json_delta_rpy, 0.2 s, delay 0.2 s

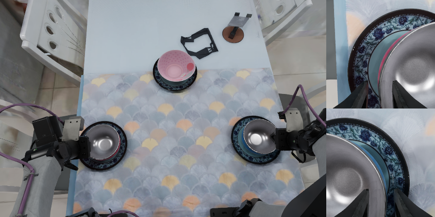R 249 -384 60, 35 9 -93, 0 -100 -10, 26. L 255 275 62, 35 -11 -93, 0 -99 11, 25. Camera 69 9 835, 37 -1 -93, -5 -100 -1

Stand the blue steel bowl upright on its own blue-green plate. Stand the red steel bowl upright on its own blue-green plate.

{"right": {"position": {"x": 0.5, "y": 0.0, "z": -0.3}, "grip": 0.30}, "left": {"position": {"x": 0.0, "y": 0.1, "z": 0.5}, "grip": 0.30}}
